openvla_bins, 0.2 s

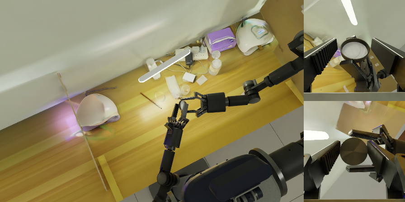R 143 21 1222, -99 9 -6, 8 99 9, 50. L 134 18 1211, 26 -95 17, 46 -3 -89, 63. Camera 1429, -1 -30 -95

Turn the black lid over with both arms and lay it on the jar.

128 129 128 128 128 128 146 127 128 127 128 128 128 226
